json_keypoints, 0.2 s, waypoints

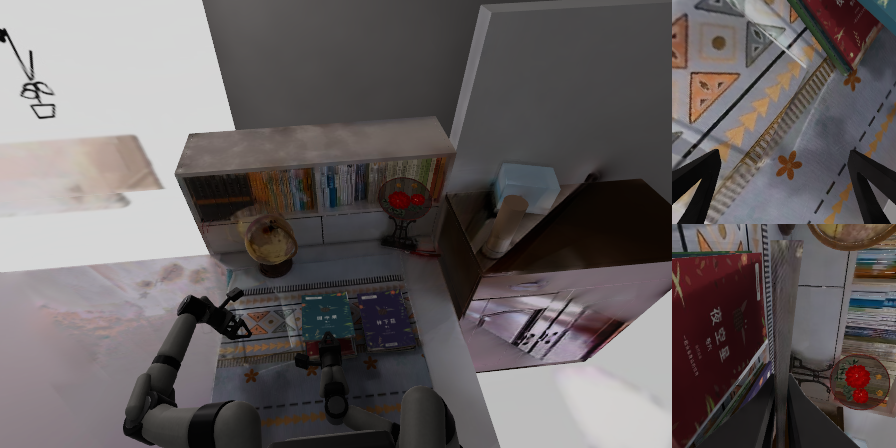R 438 -3 119, 96 4 -28, 28 -1 96, 8. L 473 278 142, -2 -58 -82, -64 -62 45, 89. Camera -113 -13 1204, 70 -4 -71, -8 -100 -3
{"right": {"points": [322.6, -8.1, 152.7, 433.9, -3.0, 106.1, 441.6, -3.3, 132.7]}, "left": {"points": [475.3, 347.3, 239.6, 438.1, 244.2, 166.3, 508.6, 311.9, 117.0]}}

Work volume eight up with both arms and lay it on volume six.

{"right": {"points": [318.8, -11.8, 133.6, 425.4, -8.6, 75.0, 438.6, -8.4, 112.8]}, "left": {"points": [475.3, 347.3, 239.6, 438.1, 244.2, 166.2, 508.6, 311.9, 117.0]}}
